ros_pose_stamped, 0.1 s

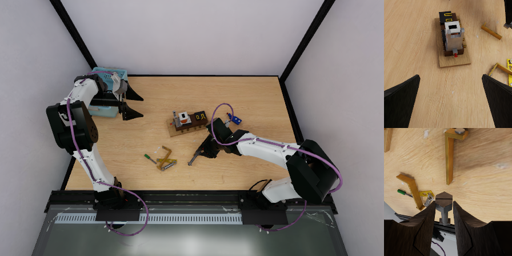R 211 -46 70, 32 39 -86, -52 -69 -50, 24. L 374 226 193, 13 -96 -24, -99 -14 2, 89. Camera -119 -3 849, 50 0 -86, 0 -100 0
right_pose: {position: {x: 0.2112, y: -0.0459, z: 0.0701}, orientation: {x: -0.915, y: 0.309, z: -0.094, w: 0.244}}
right_gripper: {position: 0.0241}
left_pose: {position: {x: 0.3740, y: 0.2255, z: 0.1934}, orientation: {x: 0.600, y: -0.512, z: 0.459, w: 0.409}}
left_gripper: {position: 0.0892}

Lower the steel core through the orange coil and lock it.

right_pose: {position: {x: 0.2282, y: -0.0273, z: 0.0964}, orientation: {x: -0.909, y: 0.273, z: -0.102, w: 0.298}}
right_gripper: {position: 0.0101}
left_pose: {position: {x: 0.3739, y: 0.2254, z: 0.1935}, orientation: {x: 0.599, y: -0.512, z: 0.460, w: 0.409}}
